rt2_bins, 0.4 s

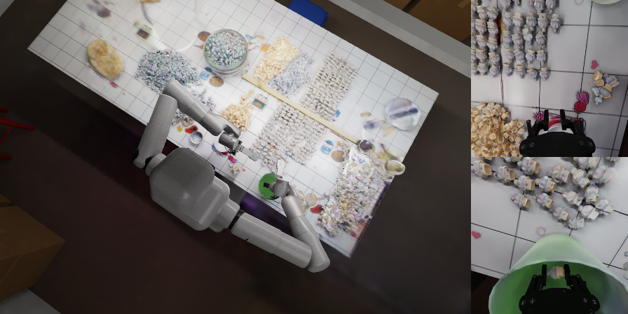R 211 -296 43, 0 8 -100, 30 -95 -8, 32. L 292 -24 74, 12 -15 -98, -99 -10 -10, 22. Camera 110 -128 1303, 11 7 -99, 54 -84 0

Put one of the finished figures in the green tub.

0 128 128 128 128 128 128 255 93 99 118 138 139 105 182
